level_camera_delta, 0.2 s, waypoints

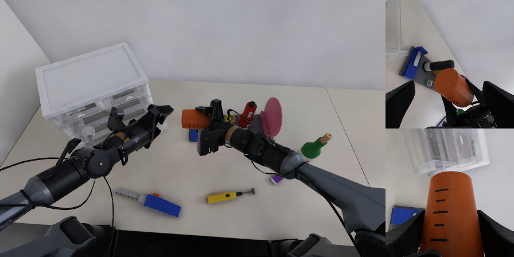R 26 495 342, -62 42 67, 0 -85 53, 67. L -88 453 309, 53 41 74, 45 -88 16, 93. Camera 709, 1 85 53, 100 -1 0

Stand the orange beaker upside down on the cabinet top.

R500483506495503523459 L541493503508498485501
